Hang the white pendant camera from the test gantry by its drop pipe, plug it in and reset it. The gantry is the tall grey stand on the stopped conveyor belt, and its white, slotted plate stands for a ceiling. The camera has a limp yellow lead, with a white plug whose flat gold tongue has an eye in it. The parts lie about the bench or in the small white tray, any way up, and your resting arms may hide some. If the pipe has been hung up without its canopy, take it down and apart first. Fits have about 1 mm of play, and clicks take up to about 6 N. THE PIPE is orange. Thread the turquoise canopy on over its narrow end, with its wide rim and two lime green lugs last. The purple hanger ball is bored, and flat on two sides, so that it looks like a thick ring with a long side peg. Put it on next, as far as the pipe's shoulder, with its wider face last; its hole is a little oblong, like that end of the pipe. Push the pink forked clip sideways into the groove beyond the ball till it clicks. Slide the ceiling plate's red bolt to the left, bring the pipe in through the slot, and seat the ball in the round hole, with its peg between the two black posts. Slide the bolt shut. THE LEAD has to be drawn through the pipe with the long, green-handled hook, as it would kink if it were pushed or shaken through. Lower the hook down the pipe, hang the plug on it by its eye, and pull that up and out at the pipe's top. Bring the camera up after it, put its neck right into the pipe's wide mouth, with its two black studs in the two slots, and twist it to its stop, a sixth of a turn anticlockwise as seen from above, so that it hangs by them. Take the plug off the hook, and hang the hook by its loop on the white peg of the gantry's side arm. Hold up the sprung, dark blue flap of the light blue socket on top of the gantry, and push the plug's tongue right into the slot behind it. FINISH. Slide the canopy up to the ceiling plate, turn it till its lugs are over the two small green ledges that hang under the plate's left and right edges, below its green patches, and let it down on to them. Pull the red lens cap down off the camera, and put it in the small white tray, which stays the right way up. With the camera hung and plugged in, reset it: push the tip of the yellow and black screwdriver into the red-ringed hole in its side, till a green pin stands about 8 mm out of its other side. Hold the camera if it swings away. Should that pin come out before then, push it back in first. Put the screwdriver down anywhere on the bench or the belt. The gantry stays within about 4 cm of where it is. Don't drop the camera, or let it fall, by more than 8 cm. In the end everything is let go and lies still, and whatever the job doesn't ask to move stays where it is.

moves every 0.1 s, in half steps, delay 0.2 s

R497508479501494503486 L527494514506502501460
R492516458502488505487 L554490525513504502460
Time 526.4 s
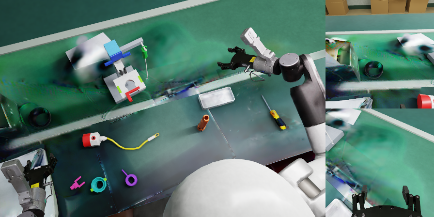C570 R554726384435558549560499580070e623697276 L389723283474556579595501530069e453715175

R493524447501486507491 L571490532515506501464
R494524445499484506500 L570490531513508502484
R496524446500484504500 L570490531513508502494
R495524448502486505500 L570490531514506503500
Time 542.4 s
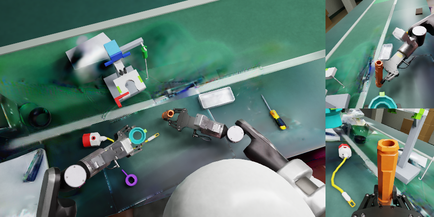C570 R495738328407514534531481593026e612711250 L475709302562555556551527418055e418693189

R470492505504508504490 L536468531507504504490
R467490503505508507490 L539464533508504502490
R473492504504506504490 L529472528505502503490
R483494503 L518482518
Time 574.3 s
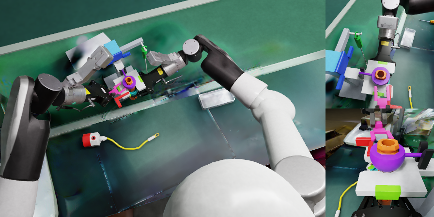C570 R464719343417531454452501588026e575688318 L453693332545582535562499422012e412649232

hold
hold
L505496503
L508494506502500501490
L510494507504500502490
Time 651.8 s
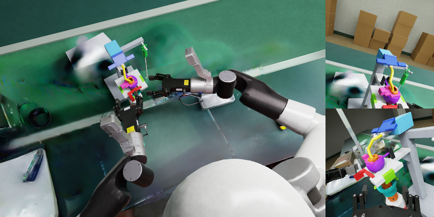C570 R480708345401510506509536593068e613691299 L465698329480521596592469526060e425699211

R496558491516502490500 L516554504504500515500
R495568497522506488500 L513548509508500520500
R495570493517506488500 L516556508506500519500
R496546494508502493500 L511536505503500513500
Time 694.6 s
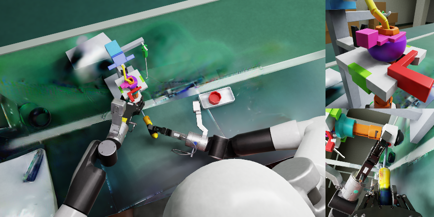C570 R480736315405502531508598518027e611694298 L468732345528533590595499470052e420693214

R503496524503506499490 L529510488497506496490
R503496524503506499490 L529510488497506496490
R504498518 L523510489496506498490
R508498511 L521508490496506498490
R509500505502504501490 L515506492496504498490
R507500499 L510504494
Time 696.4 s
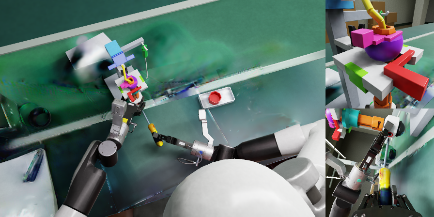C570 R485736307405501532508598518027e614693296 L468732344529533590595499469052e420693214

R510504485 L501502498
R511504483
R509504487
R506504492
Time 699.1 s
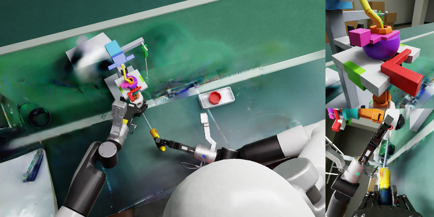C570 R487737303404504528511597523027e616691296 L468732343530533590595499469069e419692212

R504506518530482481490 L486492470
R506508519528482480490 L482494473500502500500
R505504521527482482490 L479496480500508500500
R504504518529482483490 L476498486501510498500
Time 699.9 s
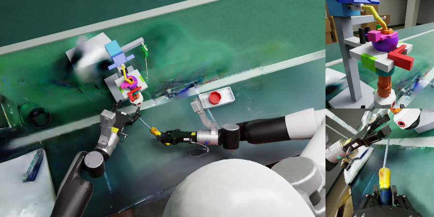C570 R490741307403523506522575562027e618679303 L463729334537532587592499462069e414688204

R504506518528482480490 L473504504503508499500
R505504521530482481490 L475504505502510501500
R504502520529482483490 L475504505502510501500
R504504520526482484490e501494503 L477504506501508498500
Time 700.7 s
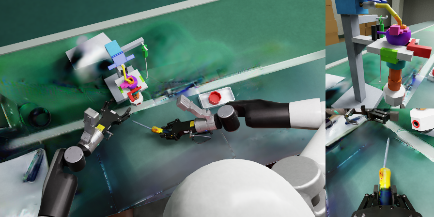C570 R492746312413549493515539591027e618673306 L454730336550529582586498448069e414686207

R500500518528482485490 L478504504500510500500
R499500515528480485490 L478504504501508498500e508508515
R499504515528480485490 L478506504501508498500e509508518
R500508513527482482490 L479504505503510499500
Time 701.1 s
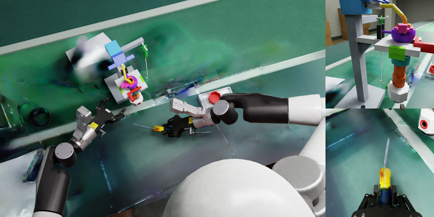C570 R494748316421562493506519598027e616672308 L450731337556528578582499442069e414685211

R498516508517488488490 L484504505502508501500
R494520504508494497490 L488502505
R498524504505496498490 L493502501500502500500
R499522502 L494502499
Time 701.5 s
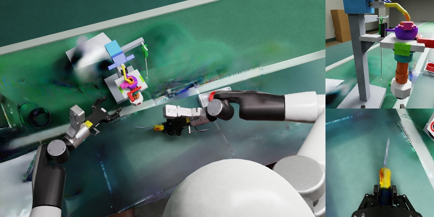C570 R494751318429570495496503600027e614672310 L447731337560527575578499437069e416686214

R497516501503498499490 L495502502501502498500
R498514499 L497502501
R500514500501498498490 L496500503
R500514500 L496500500500502500500
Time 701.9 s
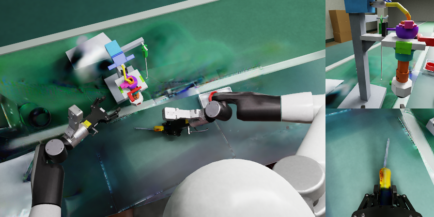C570 R494756318429571495495501600027e612674311 L446732337562526574577499436069e416686215

R500514500503498499490 L496498500
R497508501 L495500502
R499504502 L497500501
hold
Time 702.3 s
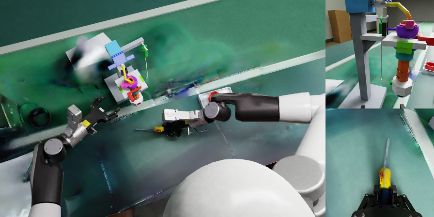C570 R495758318430572495493500600027e611675311 L445732338562526574576499435069e416686216

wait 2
R499500502500500500520
R500500500500500500520
R498498499500500500517
R498498499500500500505
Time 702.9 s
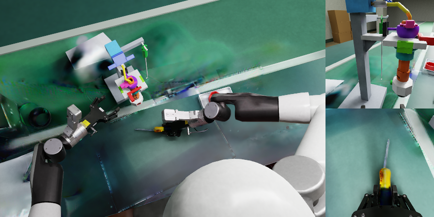C570 R495759318430572495493500600034e611675311 L445732338562526574576499435069e416686216

hold
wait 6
R511456501
R521414502
R529390510
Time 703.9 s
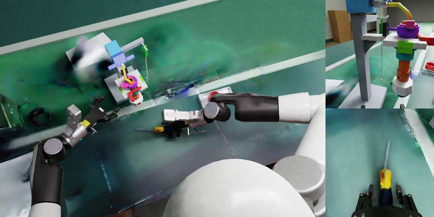C570 R495757318431572495493500600045e612674311 L445732338562526574576499435069e416686216

R531390509
R518434509
R507478508
hold
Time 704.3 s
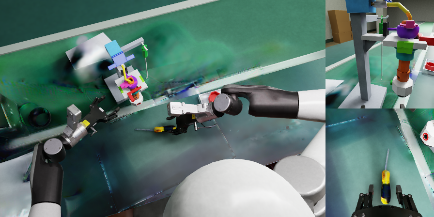C570 R499738318430572495493500600045e619665308 L445732338562526574576499435069e416686216

hold
hold
hold
hold
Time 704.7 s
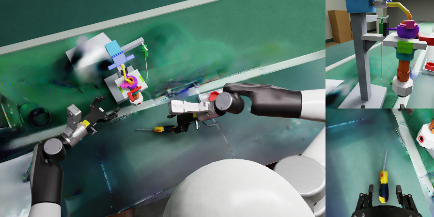C570 R500737318430572495493500600045e620664307 L445732338562526574576499435069e416686216

hold
hold
hold
hold
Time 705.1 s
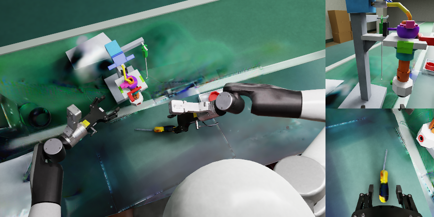C570 R500737319430572495493500600045e620664307 L445732338562526574576499435069e416686216

hold
hold
hold
hold
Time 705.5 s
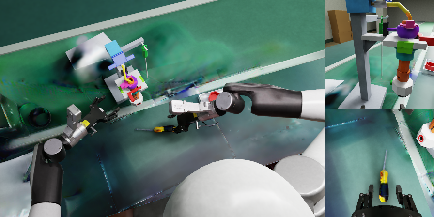C570 R500737319430572495493500600045e620664307 L445732338562526574576499435069e416686216

done
